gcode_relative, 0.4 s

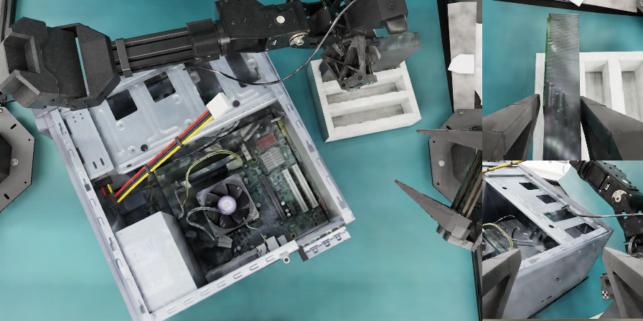R -45 -232 279, 39 92 -6, 87 -35 34, 63. L 174 -233 137, 16 -73 -66, -98 -19 -3, 25. Camera -141 -4 795, 18 -1 -98, 0 -100 1

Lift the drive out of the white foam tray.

T2 G91 G1 X-26.3 Y17.3 Z64.4 A-1.7 B-5.5 C-8.7 S0.0
